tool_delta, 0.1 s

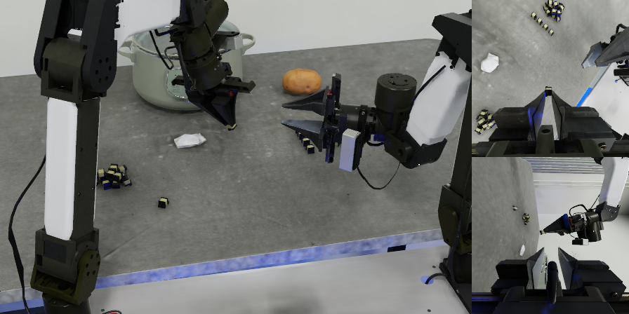R 89 588 1068, -98 -1 21, 1 -100 -1, 27. L -15 601 1071, 34 93 10, 76 -21 -61, 12. Camera 748, 0 53 85, 100 0 0

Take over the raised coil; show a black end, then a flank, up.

R500500500500500500501 L509506498489521512488
